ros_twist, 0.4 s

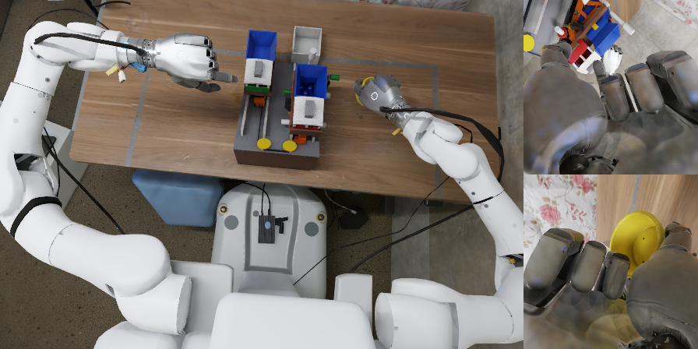R 553 -248 170, 63 -35 -70, -66 -71 -24, 68, tips -71 -123 238, -69 -207 238, -29 -143 139, -8 -144 134, 11 -149 126. L 455 158 356, 32 -45 -83, 18 -84 52, 36, tips -66 144 221, -65 190 222, -33 153 124, -12 156 120, 8 161 112. Camera 107 43 1037, 20 2 -98, 8 -100 0

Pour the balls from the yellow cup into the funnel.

right_twist: {linear: {x: 0.014, y: -0.058, z: -0.124}, angular: {x: -0.42, y: -0.01, z: -0.15}}
right_gripper: {position: 0.024}
right_thumb: {thumb_x: 0.000, thumb_y: 0.000, thumb_z: 0.000}
right_index: {index_x: 0.000, index_y: 0.000, index_z: 0.000}
right_middle: {middle_x: 0.000, middle_y: 0.000, middle_z: 0.000}
right_ring: {ring_x: 0.000, ring_y: 0.000, ring_z: 0.000}
right_little: {little_x: 0.000, little_y: 0.000, little_z: 0.000}
left_twist: {linear: {x: 0.000, y: 0.000, z: 0.000}, angular: {x: 0.00, y: 0.00, z: 0.00}}
left_gripper: {position: 0.038}
left_thumb: {thumb_x: 0.000, thumb_y: 0.000, thumb_z: 0.000}
left_index: {index_x: 0.000, index_y: 0.000, index_z: 0.000}
left_middle: {middle_x: 0.000, middle_y: 0.000, middle_z: 0.000}
left_ring: {ring_x: 0.000, ring_y: 0.000, ring_z: 0.000}
left_little: {little_x: 0.000, little_y: 0.000, little_z: 0.000}
